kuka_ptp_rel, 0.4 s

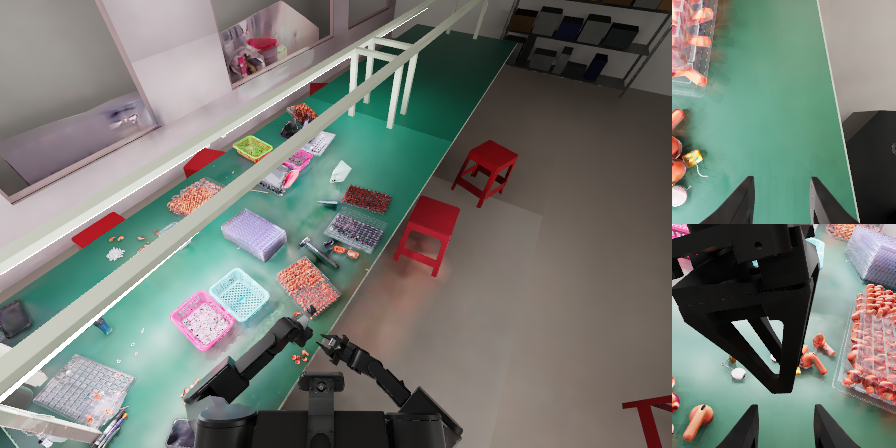R joints -10 25 44 -100 -12 17 6, 357 22 71, 50 84 -19, 86 -47 21, 27. L joints 24 -27 -45 106 41 7 -75, 387 75 55, 27 -37 -89, -67 -73 10, 27. Camera -76 -22 1215, 66 -1 -75, 1 -100 1

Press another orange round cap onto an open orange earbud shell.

R: PTP_REL {A1 -0.01, A2 -0.20, A3 0.09, A4 0.09, A5 0.09, A6 -0.05, A7 -0.01}
R: GRIP(27.6)
L: PTP_REL {A1 -7.12, A2 -7.16, A3 -1.26, A4 9.94, A5 1.48, A6 3.99, A7 2.44}
L: GRIP(28.2)
